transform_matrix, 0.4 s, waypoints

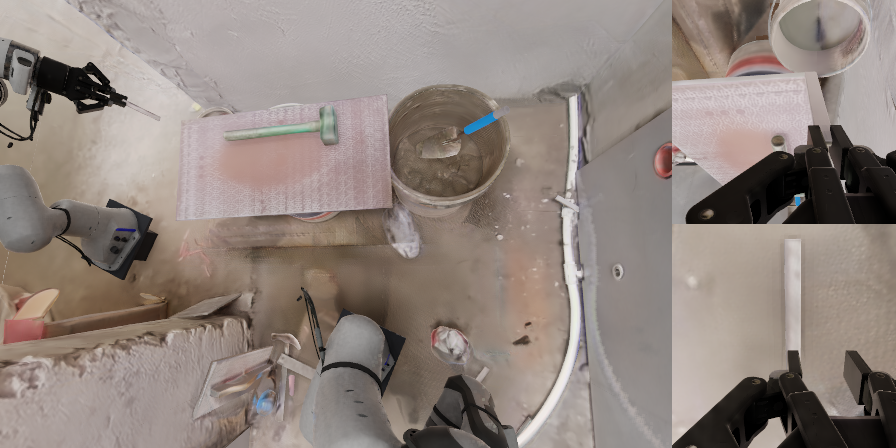R -58 -787 77, -4 5 -100, 26 97 4, 39. L 366 326 451, 17 -59 -79, 96 30 -1, 12. Camera 225 -518 1149, 7 25 -97, 39 -90 -20
right matrix: -0.965 0.258 -0.037 -0.058 0.256 0.965 0.047 -0.787 0.048 0.036 -0.998 0.077; gripper: 0.039
left matrix: -0.242 0.955 0.170 0.366 0.755 0.296 -0.586 0.326 -0.610 -0.013 -0.793 0.451; gripper: 0.012

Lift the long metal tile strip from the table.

right matrix: -0.973 0.229 -0.015 -0.073 0.229 0.973 0.014 -0.794 0.018 0.011 -1.000 0.051; gripper: 0.038
left matrix: -0.218 0.962 0.167 0.369 0.767 0.274 -0.580 0.349 -0.603 0.002 -0.798 0.451; gripper: 0.000
